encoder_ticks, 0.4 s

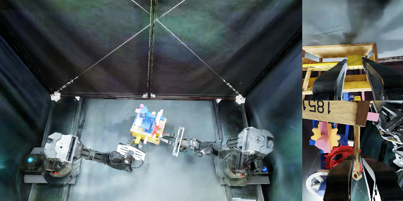R joints -18 4 61 0 -58 170, 124 -63 154, 29 95 -13, -95 27 -17, 8. L joints -4 18 29 62 51 59, 124 64 49, 67 -22 -71, 31 95 0, 24. Camera -214 21 1231, 45 -3 -89, 0 -100 3
1841,2090,2743,2046,1386,3983,8,2002,2258,2374,2755,2627,2715,24

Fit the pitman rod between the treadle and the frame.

1837,2090,2739,2042,1389,3985,0,2002,2258,2374,2755,2627,2715,13
